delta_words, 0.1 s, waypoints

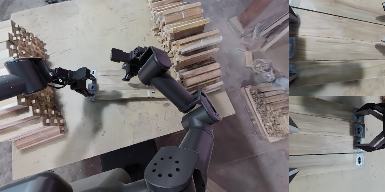R -105 637 293, -55 84 -2, -4 0 100, 61. L -278 678 229, 47 88 3, 7 0 -100, 85. Camera 725, 1 97 25, 100 -1 0

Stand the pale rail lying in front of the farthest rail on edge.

R left 3 down 5 tipaway 0 close 1 L left 20 down 9 near 3 tipaway 0
